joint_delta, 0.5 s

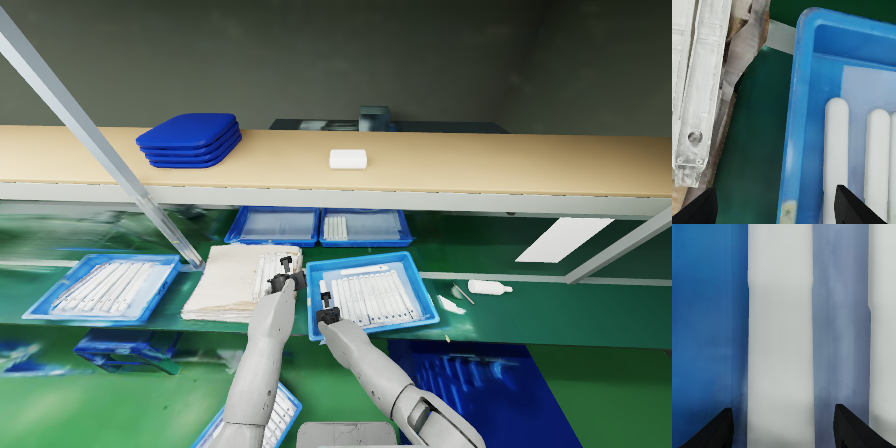R joints -13 2 43 56 -37 -30 -31, 530 94 24, 49 9 -87, 17 -98 0, 47. L joints 1 6 -3 -91 40 53 -26, 599 222 204, 56 -6 -83, 20 -96 21, 55. Torso joints -66. Base. Camera 156 61 981, 71 -1 -70, 0 -100 0

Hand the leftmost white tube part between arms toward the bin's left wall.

R498501500500502501501501 L500500500500500500500501 B500500500
